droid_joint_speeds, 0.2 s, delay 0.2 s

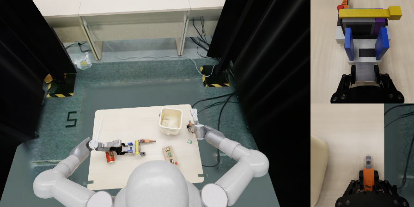R joints 71 54 -108 -88 112 18 -34, 506 -292 18, 50 0 -86, 1 -100 1, 20. L joints -72 61 120 -79 -49 -23 -46, 351 212 27, 1 -77 -64, -100 -2 1, 36. Camera 48 -8 1299, 46 -1 -89, -6 -100 -2

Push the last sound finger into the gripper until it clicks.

[0.18, 0.40, -0.06, -0.56, -0.26, 0.32, 0.11, 1.00, 0.00, 0.00, 0.00, 0.00, 0.00, 0.00, 0.00, 1.00]
